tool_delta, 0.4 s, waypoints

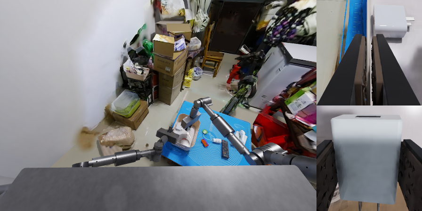R 240 796 458, 0 100 1, 83 0 56, 35. L 110 805 437, 38 64 67, 89 -7 -44, 2. Base. Camera 912, 0 75 66, 100 1 0

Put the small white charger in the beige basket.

R495499574501499500465 L500500500501501499498
